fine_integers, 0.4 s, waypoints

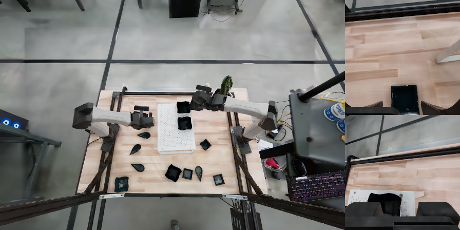R 168 -87 187, 52 40 -75, 9 -90 -42, 16. L 104 229 61, 61 -1 -80, -6 -100 -4, 72. Camera -252 24 1051, 39 0 -92, 2 -100 0
16841,-8735,18662,-25853,504,-7622,1613,10413,22937,6117,-29583,1140,-9994,7199

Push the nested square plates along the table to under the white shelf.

12928,-13876,21195,-26192,-164,-7289,1774,9253,25269,6648,-29611,6047,-6924,6610
